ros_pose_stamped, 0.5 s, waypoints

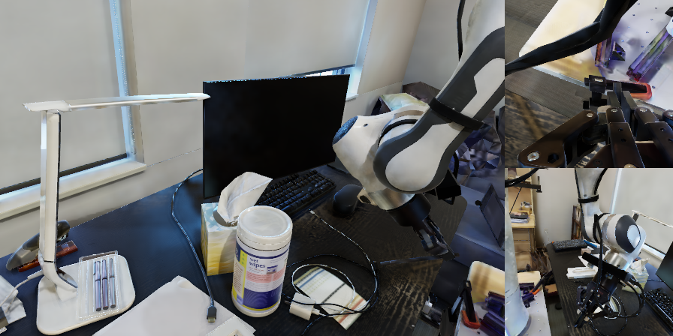R 198 -131 147, -69 -30 -66, -38 92 -2, 9. Camera 238 546 575, 51 -73 -46, -79 -60 8
pose: {position: {x: 0.1981, y: -0.1309, z: 0.1475}, orientation: {x: 0.172, y: -0.895, z: 0.090, w: 0.401}}
gripper: {position: 0.0088}

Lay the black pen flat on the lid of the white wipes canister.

pose: {position: {x: 0.2071, y: -0.1184, z: 0.2068}, orientation: {x: 0.155, y: -0.924, z: 0.058, w: 0.345}}
gripper: {position: 0.0004}
